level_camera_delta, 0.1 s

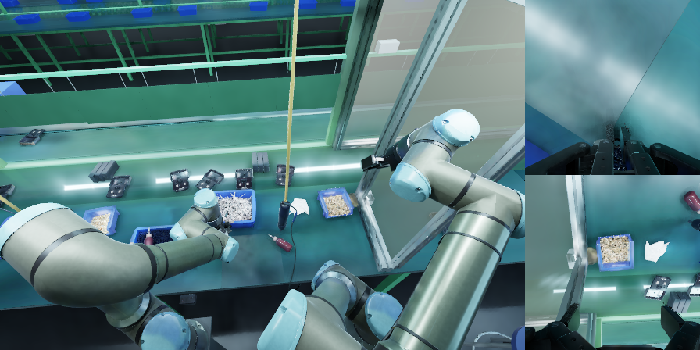R 355 578 523, -7 88 46, -100 -5 -6, 88. L -214 976 473, 0 100 -2, -81 -1 -58, 10. Camera 999, -2 75 66, 100 3 0

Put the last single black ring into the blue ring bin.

L490469489498510499490
